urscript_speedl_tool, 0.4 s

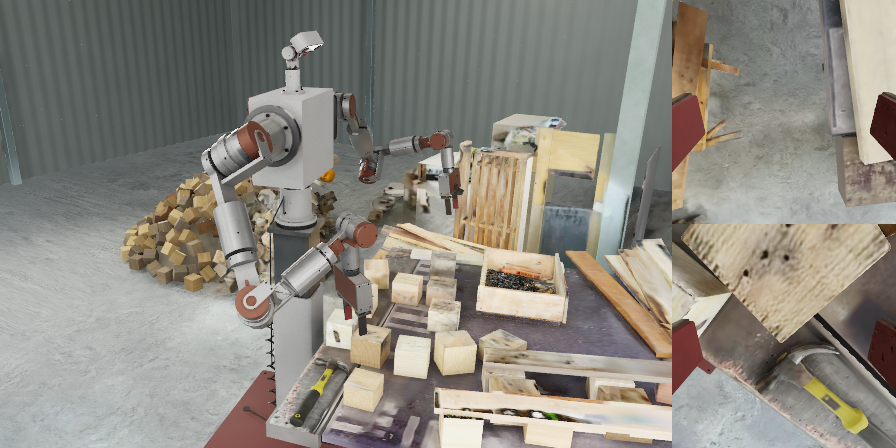R 54 825 1458, 8 100 4, 40 0 -92, 84. L 481 780 2323, 14 99 -8, -46 0 -89, 84. Base. Head 0 57. Camera 950, 0 34 94, 100 0 0

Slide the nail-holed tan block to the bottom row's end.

speedl(in_tool([-0.002, 0.002, 0.058, -0.03, 0.00, -0.02]), a=5) # right
rq_move(0) # right
speedl(in_tool([0.000, 0.000, 0.000, 0.00, 0.00, 0.00]), a=5) # left
rq_move(0) # left
set_base([0.000, 0.000, 0.000])
set_head([0.00, 0.00])
